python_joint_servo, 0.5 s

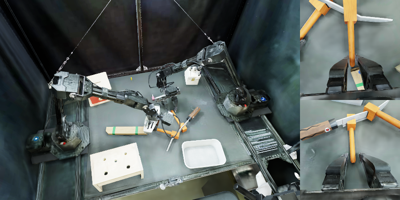R joints -29 35 5 37 88 -143, 48 -105 22, -76 -16 -63, -19 98 -1, 27. L joints -4 17 14 -7 42 31, -48 21 36, -11 -25 -96, -86 51 -3, 14. Camera -510 150 905, 60 -13 -79, -22 -97 -1
right.servo_j([-0.499, 0.611, 0.088, 0.645, 1.533, -2.500])
right.gripper.move(0.027)
left.servo_j([-0.073, 0.305, 0.249, -0.125, 0.730, 0.536])
left.gripper.move(0.014)

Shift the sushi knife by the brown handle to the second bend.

right.servo_j([-0.558, 0.306, 0.355, 0.724, 1.413, -2.320])
right.gripper.move(0.028)
left.servo_j([-0.073, 0.302, 0.250, -0.124, 0.733, 0.535])
left.gripper.move(0.000)
